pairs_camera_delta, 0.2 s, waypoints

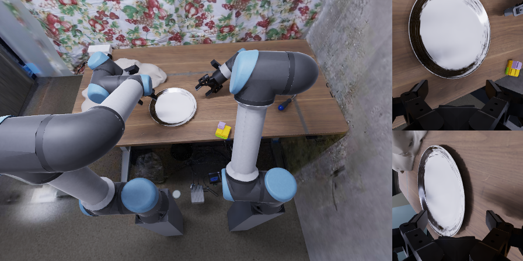R 31 -211 1150, -71 52 46, 63 21 74, 85. L -227 -140 1007, 50 42 75, 86 -15 -49, 85. Camera 968, -2 -50 -87

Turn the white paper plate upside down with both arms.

R: position x=+0 y=+0 z=+0 | L: position x=-34 y=+5 z=+64 rotation rx=-1.2 ry=+4.5 rz=-17.3
